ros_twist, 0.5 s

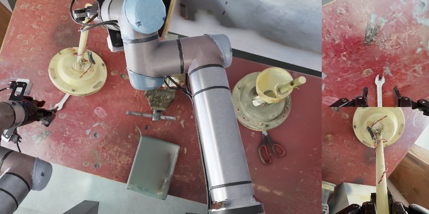R 731 160 313, 32 60 -73, -45 78 43, 21. L 485 320 77, 27 -15 -95, 49 87 0, 44. Camera 374 -78 1058, 16 2 -99, 11 -99 0

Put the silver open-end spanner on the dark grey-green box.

right_twist: {linear: {x: 0.000, y: 0.000, z: -0.001}, angular: {x: 0.00, y: 0.01, z: 0.00}}
right_gripper: {position: 0.000}
left_twist: {linear: {x: 0.032, y: -0.017, z: -0.089}, angular: {x: 0.00, y: 0.00, z: 0.05}}
left_gripper: {position: 0.044}
